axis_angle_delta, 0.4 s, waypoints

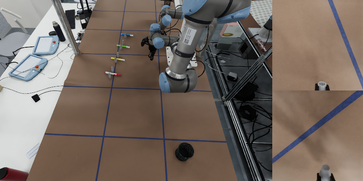R 280 -195 47, 37 -34 -87, 67 74 0, 20. L 276 82 42, 0 0 -100, -42 -91 0, 15. Camera 383 1114 1006, 2 -57 -82, -100 -3 0

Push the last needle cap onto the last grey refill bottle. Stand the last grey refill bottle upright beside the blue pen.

right position: 0.0 0.1 1.2; rotation: 0.94 0.00 0.34 0.2; gripper: 0.0
left position: 0.1 0.0 1.1; rotation: -0.78 -0.62 -0.03 0.1; gripper: 0.0
